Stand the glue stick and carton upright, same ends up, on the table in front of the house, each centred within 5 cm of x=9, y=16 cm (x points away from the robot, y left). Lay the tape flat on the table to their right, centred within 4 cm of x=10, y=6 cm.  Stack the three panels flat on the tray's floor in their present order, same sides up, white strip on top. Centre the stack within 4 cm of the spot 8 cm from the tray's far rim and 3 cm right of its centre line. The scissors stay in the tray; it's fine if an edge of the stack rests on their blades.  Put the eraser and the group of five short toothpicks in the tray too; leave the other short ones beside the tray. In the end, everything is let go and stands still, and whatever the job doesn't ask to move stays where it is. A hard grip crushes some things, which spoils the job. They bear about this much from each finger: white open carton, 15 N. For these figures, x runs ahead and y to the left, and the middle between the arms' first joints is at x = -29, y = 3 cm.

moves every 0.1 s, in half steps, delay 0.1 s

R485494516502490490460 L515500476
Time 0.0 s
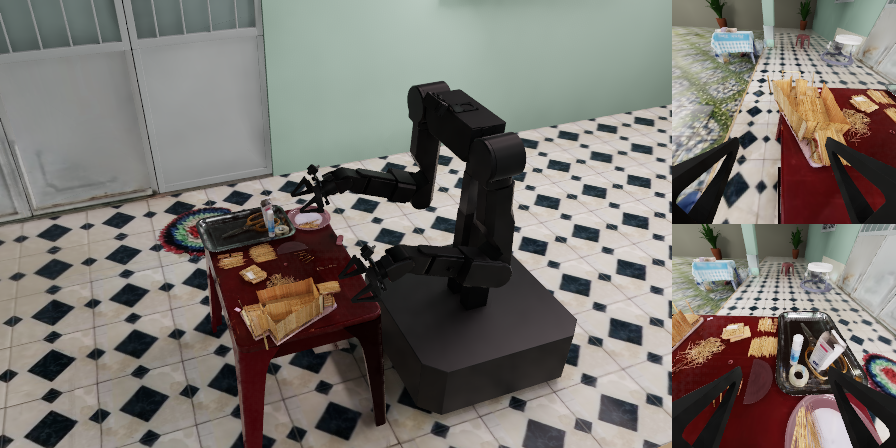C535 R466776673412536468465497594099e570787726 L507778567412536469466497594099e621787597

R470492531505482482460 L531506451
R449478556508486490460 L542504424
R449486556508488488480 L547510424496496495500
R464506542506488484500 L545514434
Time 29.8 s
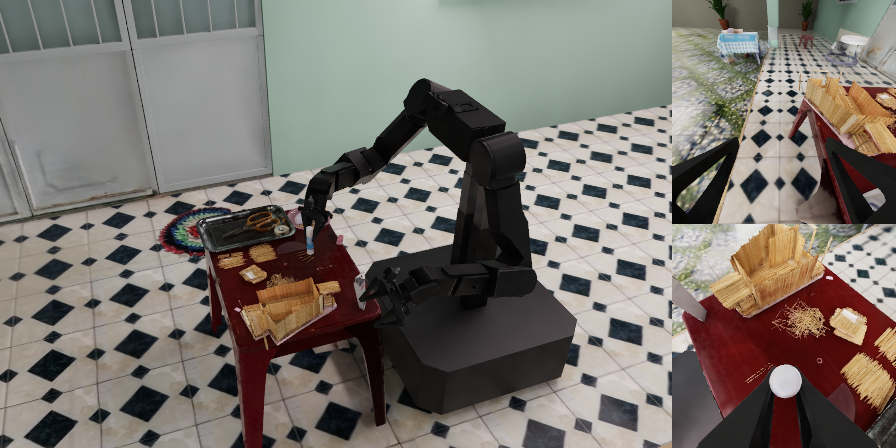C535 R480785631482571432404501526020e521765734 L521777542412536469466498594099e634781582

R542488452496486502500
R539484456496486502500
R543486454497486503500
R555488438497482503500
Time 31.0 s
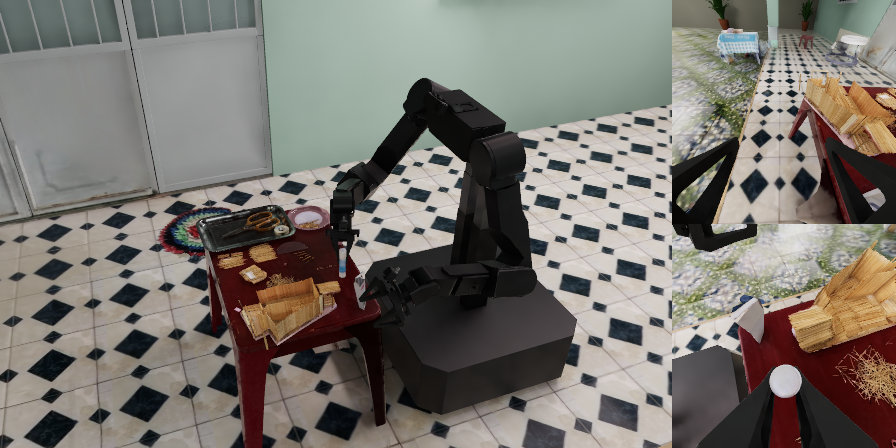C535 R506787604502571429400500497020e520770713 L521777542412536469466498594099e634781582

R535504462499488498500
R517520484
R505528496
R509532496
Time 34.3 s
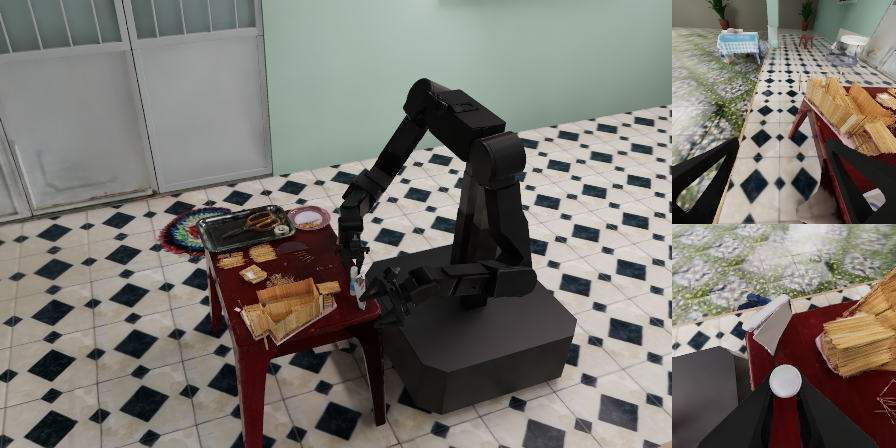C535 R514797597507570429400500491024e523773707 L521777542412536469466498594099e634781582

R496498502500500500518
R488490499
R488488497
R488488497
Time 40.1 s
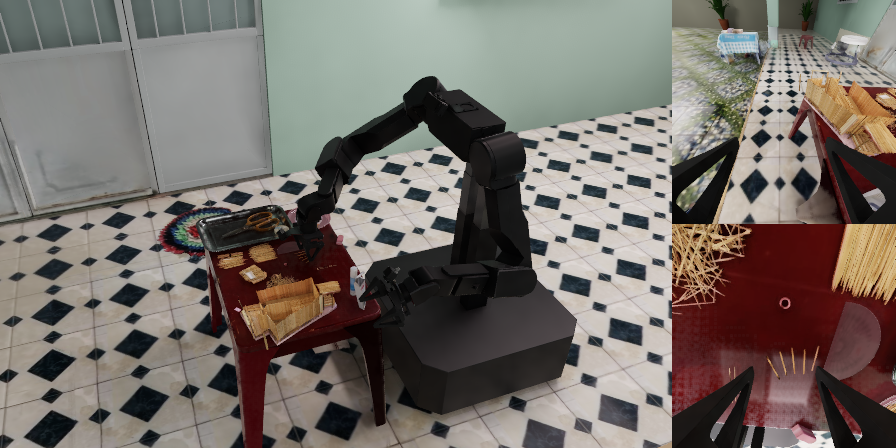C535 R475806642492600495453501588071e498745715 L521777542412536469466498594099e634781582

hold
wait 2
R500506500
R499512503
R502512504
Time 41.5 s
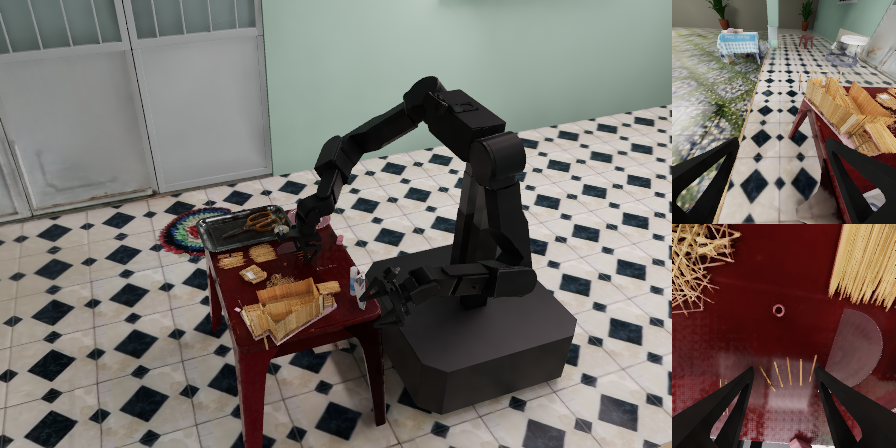C535 R473809642489599494453500588071e497744715 L521777542412536469466498594099e634781582

R508510503
R508510503
R508510503
R510512502
R510512502
R505508502
R505508502
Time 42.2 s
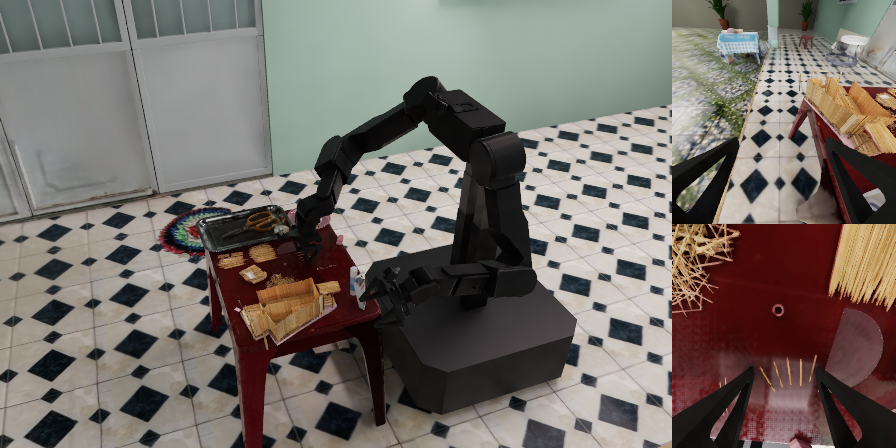C535 R474809642490599494453500588071e497744715 L521777542412536469466498594099e634781582

R507508501
R507508501
R507508501
R507508501
R507508501
R505506502
R504506500
R504506500
R504506500
R504506500
R505506502
R504506500
R504506500
R504506500
R504506500
R504506500500500500460
R504506500500500500460
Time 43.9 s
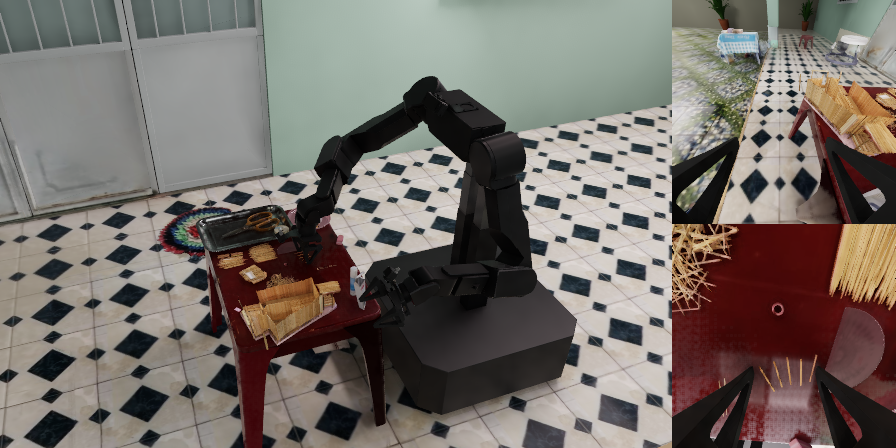C535 R474809643490599494454500589065e497744715 L521777542412536469466498594099e634781582

R507506501501500497460
R507500501499498498471
R506500499500498500488
R509500496
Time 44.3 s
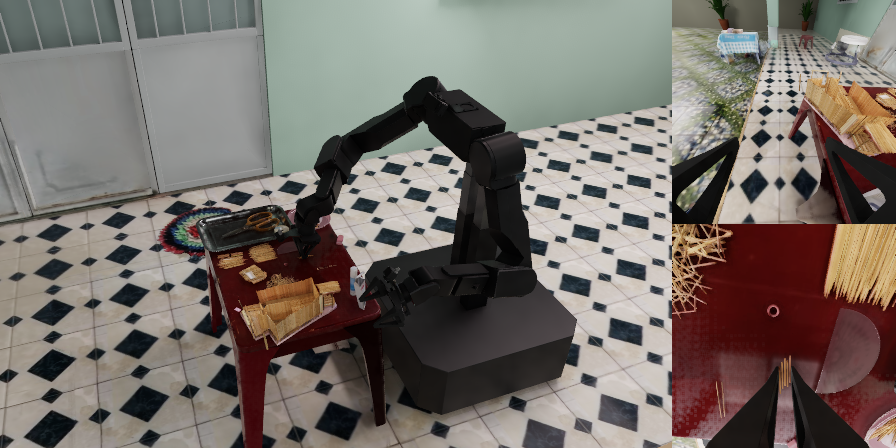C535 R473809643489599495454500589013e497744715 L521777542412536469466498594099e634781582

R509500496
R509500496
R509500496
R509500496
R507500497
R507502497
R507502497
R507502497
R507502497
R507500497
R507502497
R505502498
R504502500
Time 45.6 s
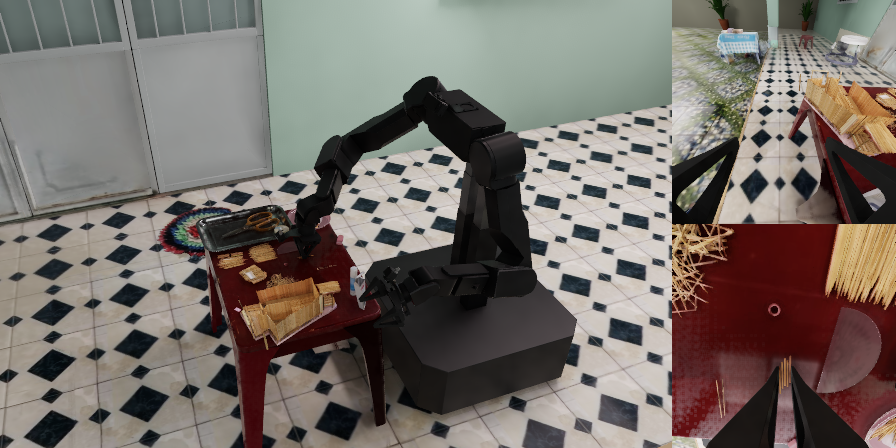C535 R473809643489599495454500589013e497743715 L521777542412536469466498594099e634781582

R504502500
R504502500
R505502498
R505502498
R505502498
R504502500
R504502500
R504502500
R501474497499500498495
R497448497499500498507
R462414498
R426388505495504509500
R401410519495508513500e464420518
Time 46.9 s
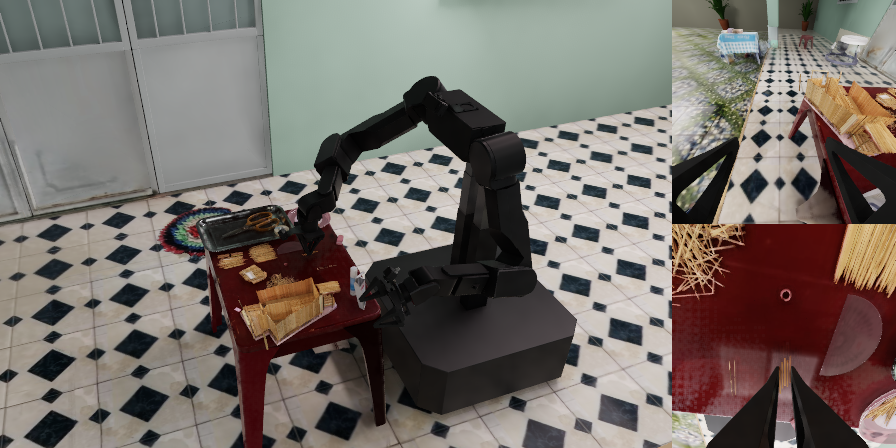C535 R475802643494600496452500588013e496741715 L521777542412536469466498594099e634781582

R404450526494508511500e476438520
R405476537500510511500
R425486534501512506500
R423484533498512505500
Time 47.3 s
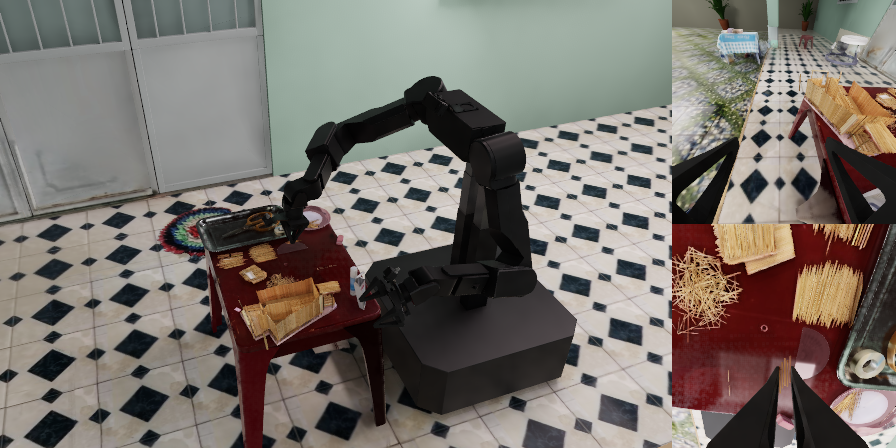C535 R463795646489599494453500588013e492731718 L521777542412536469466498594099e634781582

R411476531496510506500
R393472540495516509500
R412468533495516509500
R415472534497514508500e488464503
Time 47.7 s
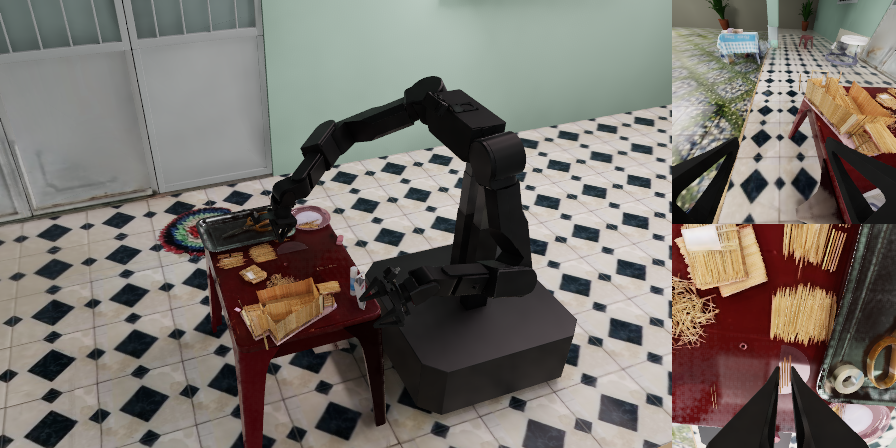C535 R452797650488599494454500589013e491730718 L521777542412536469466498594099e634781582

R411474531497510508500e488464499
R393470544500514511500
R420474532497512508500
R425476528496512506500
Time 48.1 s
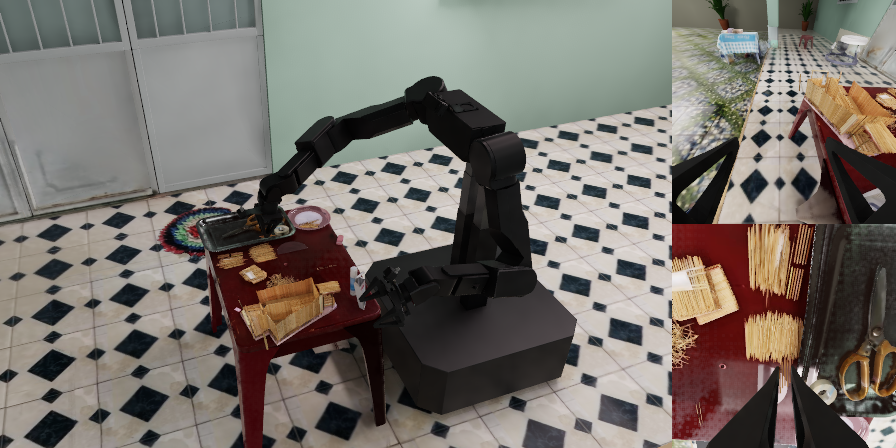C535 R440796655485599494457499590013e490726718 L521777542412536469466498594099e634781582

R416470523494510507500
R399466528495514509500
R425466510493512508500
R435482507493512508500
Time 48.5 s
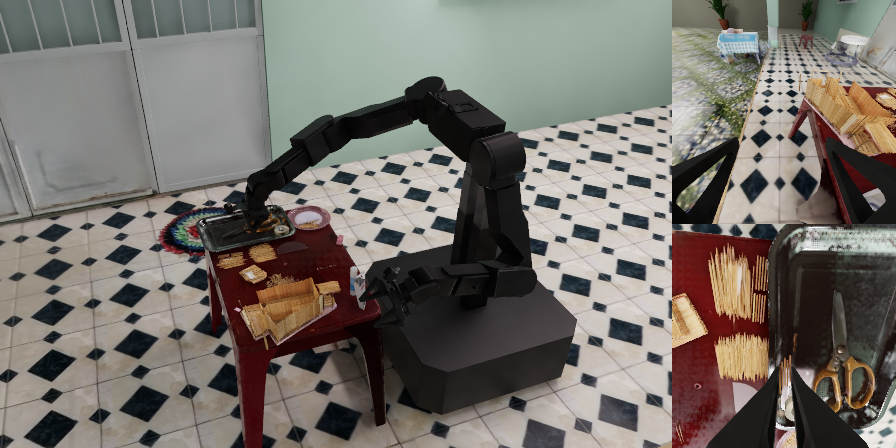C535 R428797662483598495460498592013e489724716 L521777542412536469466498594099e634781582

R437498511494508505500
R434502519495510504500
R449486512494510505500
R472488506495510504500
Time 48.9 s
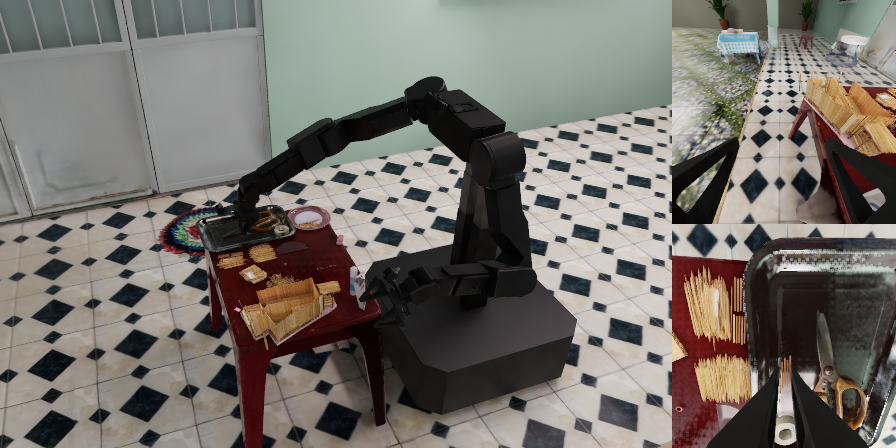C535 R420801665481598494461498592013e489724711 L521777542412536469466498594099e634781582

R486496498494506505500
R493504494495504502500
R498508496496504500500
R494504496496504502500
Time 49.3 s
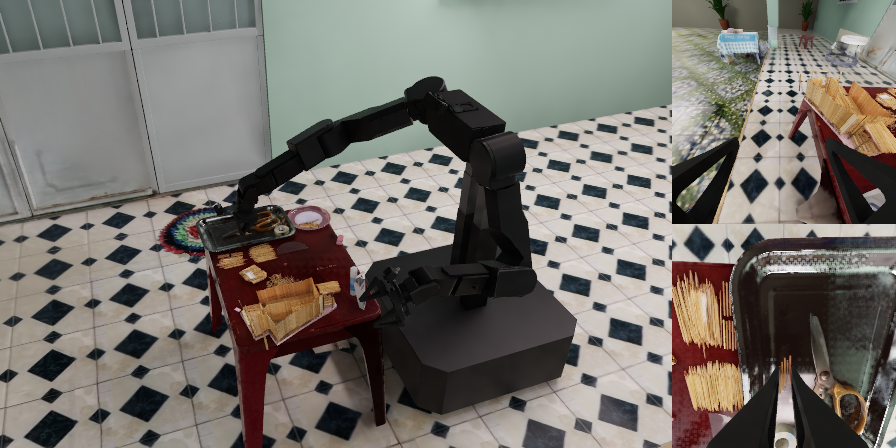C535 R420803667480598494463498593013e489725710 L521777542412536469466498594099e634781582

R490494492495504502500
R491494491495504502500
R493496490495504502500
R495500489
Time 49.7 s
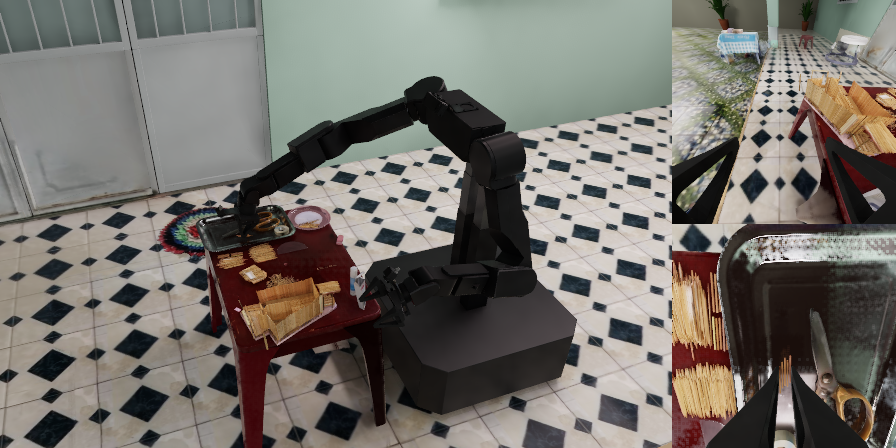C535 R420806668479598494463498593013e489727710 L521777542412536469466498594099e634781582

R495498489494502501500
R492490488495502502500
R490486487495504502500
R490488487
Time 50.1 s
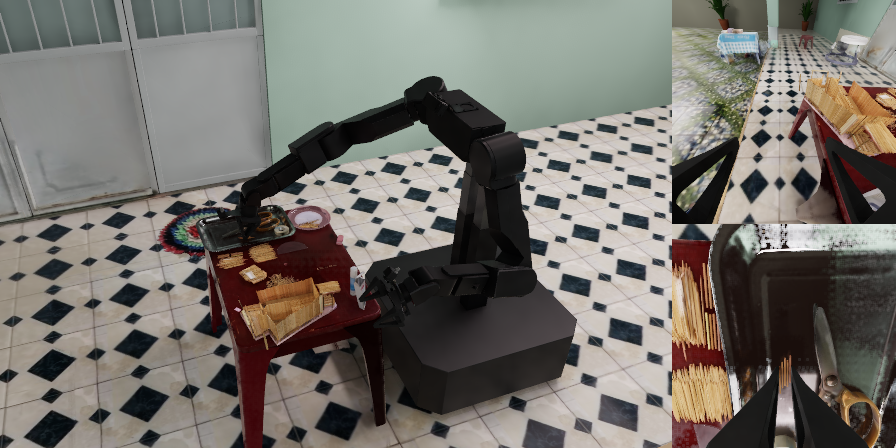C535 R421808668479598494463498593013e490728710 L521777542412536469466498594099e634781582

R491488489
R492488486
R492486486
R492486486
R492488486
R491488489
R492486486
R491486489
R492486486
R492486486
R492486486
R490486487496502500517
R491488489496502500517
R491488489496502502511
R490486492
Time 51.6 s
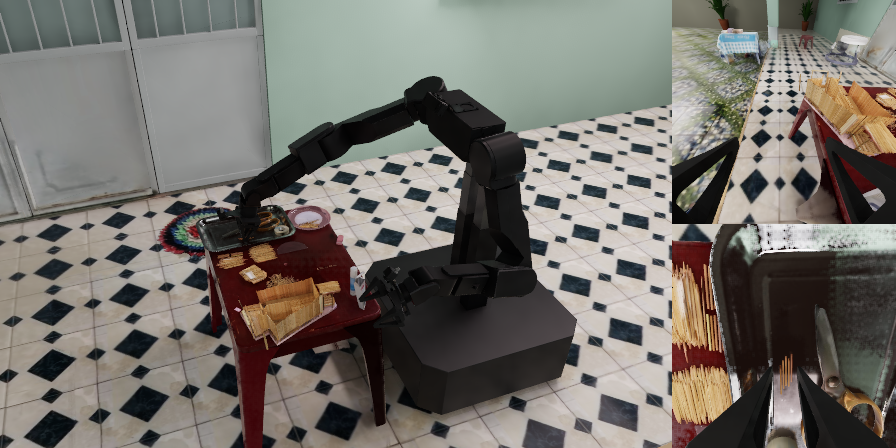C535 R421808667479598494464498593028e490728710 L521777542412536469466498594099e634781582

R490486493
R490486493
R490484493
R490484492
R490486492
R490486492
R490484493
R490484493
R490484492
R490486492
R490484492
R490486493
R490484492
R490484492
R490484492
R490484492
R492460493496502502531
R496438495496502502531
R505414496496500506519
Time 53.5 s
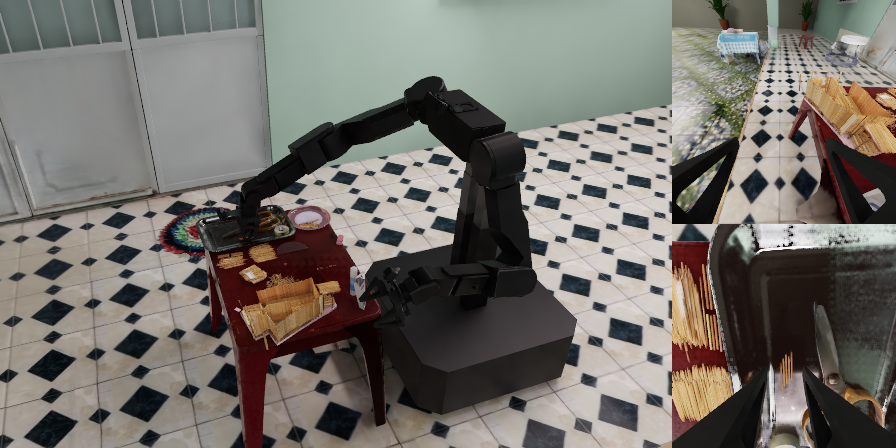C535 R422807666481598494465499594048e490727711 L521777542412536469466498594099e634781582

R506400517495506509500
R517426523496516515500
R527454516497524519500
R546478504497522517500
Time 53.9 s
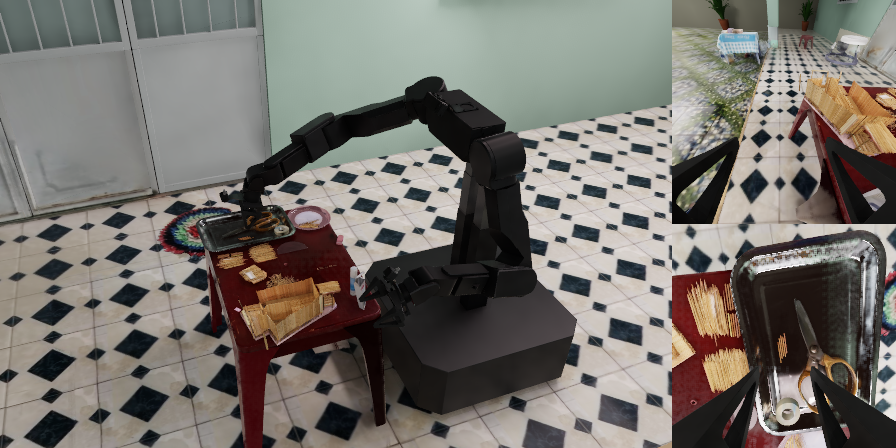C535 R424793669474597496478499597059e490725722 L521777542412536469466498594099e634781582

R555496510498522516500
R555496524499524518500e526542543
R547488527497526519500e526540539
R548490520495526518500
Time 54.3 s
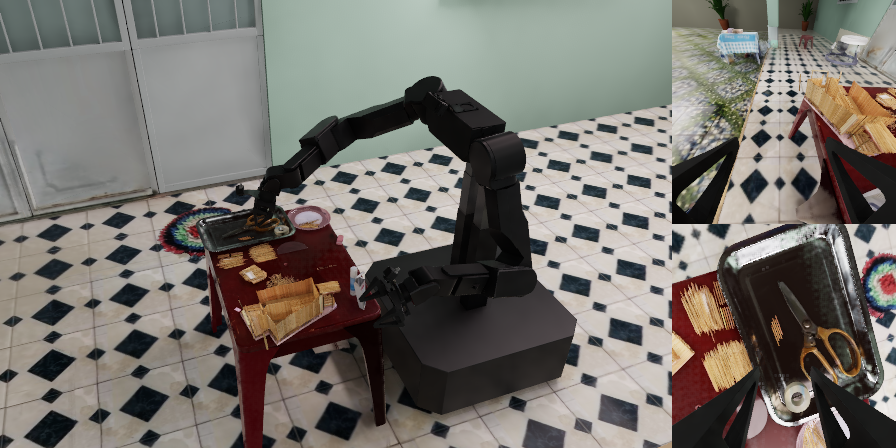C535 R435792672463593502499497600059e494731728 L521777542412536469466498594099e634781582

R544488520497526519500
R541496519498526516500
R537504518498526516500
R522504505499514512500
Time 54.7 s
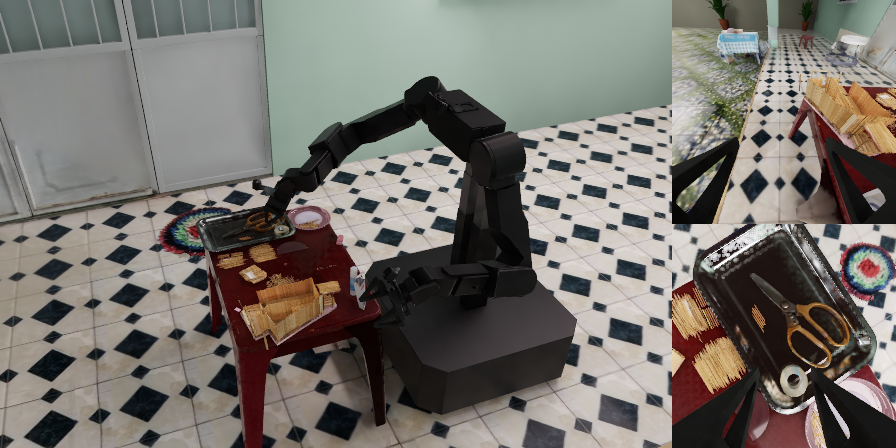C535 R443793677454588512522499598059e498738730 L521777542412536469466498594099e634781582

R520510491
R513508490
R514512496
R513514501e521530504
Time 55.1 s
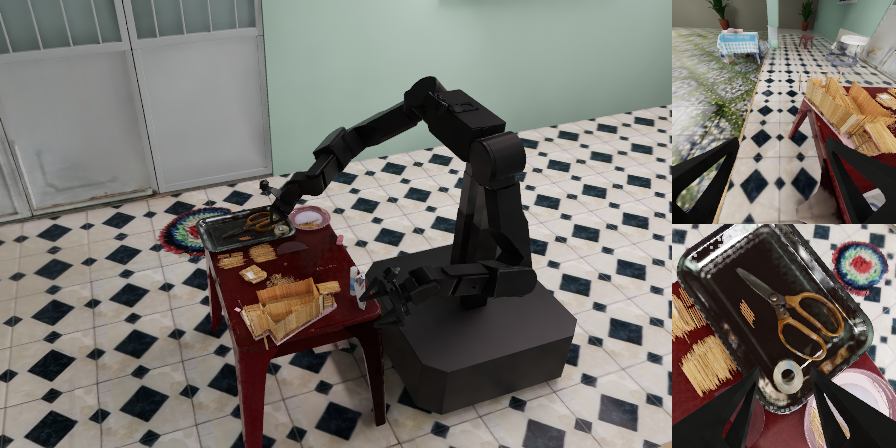C535 R447796679452587513526499597059e501743731 L521777542412536469466498594099e634781582

R510508498e519528503
R509506491
R507504490
R502502490
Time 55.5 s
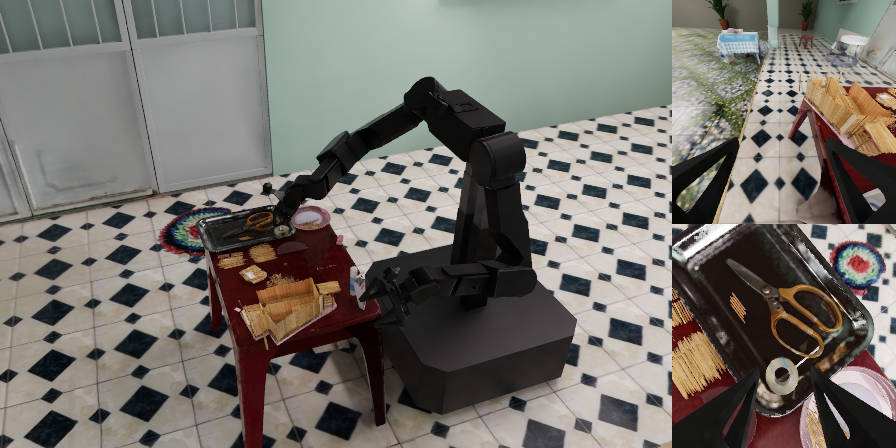C535 R449799680452586514526499597059e504747732 L521777542412536469466498594099e634781582

R506508493
R507510492
R501502493
R499496492e507512497
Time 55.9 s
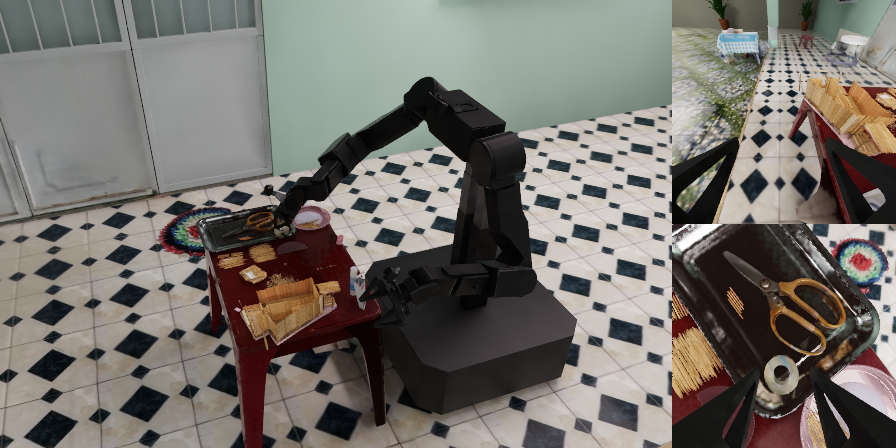C535 R450801680452587514526499597059e505749732 L521777542412536469466498594099e634781582

R497494493e505510498
R499500494
R500500496
R500498496
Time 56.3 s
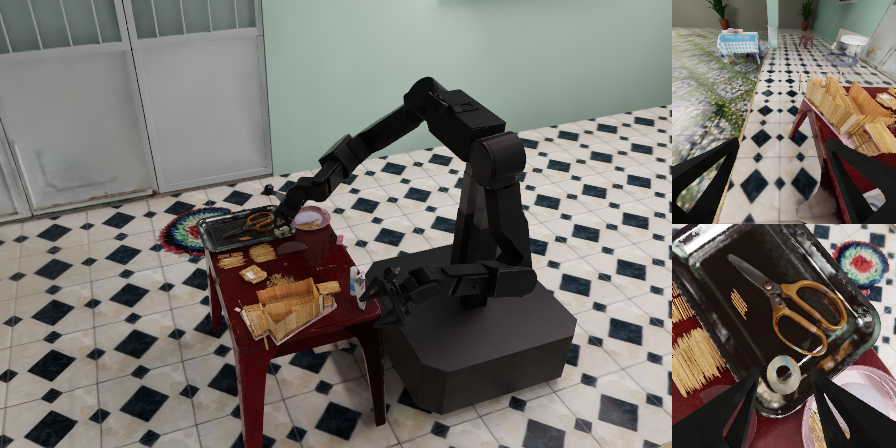C535 R450800680451586513525500597059e506750732 L521777542412536469466498594099e634781582

R500498496
R500498496
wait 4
R501498497495500485500
R503496497491500471500
R485484507495500474500
R481486515497502475500
R485510531502504486500
